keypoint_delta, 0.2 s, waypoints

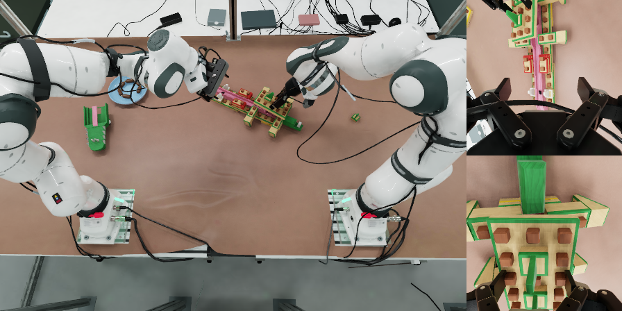R 166 977 714, -52 85 3, -45 -24 -86, 78. L -61 806 662, 44 87 24, -47 44 -76, 88. Camera 1087, -2 91 42, 100 2 0

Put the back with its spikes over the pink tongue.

R491502499481491462518509532 L500500500498502497502498504
